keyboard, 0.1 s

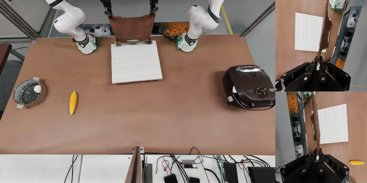R -188 572 739, 2 99 10, -2 10 -99, 12. L 89 570 758, -3 100 9, -21 -9 97, 12. Camera 1052, -1 94 33, 100 1 0

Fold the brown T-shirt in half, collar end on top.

R> d1 f6 s5 i1 q1 x12 L> d1 f5 s4 i1 e1 x12
